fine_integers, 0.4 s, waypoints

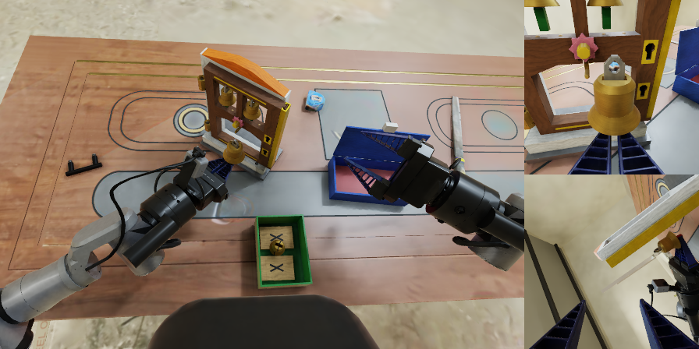R 405 -237 283, 63 77 -7, -49 32 -81, 58. L 471 -4 116, 73 -66 -16, -67 -74 2, 8. Camera 141 -7 723, 43 -10 -90, -5 -99 9
40543,-23695,28297,-13047,9958,-454,5817,47131,-395,11596,19535,-7303,16442,842

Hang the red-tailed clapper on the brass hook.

41746,-25263,27859,-14357,10051,-1931,5754,49723,407,8926,20518,-5957,17034,0
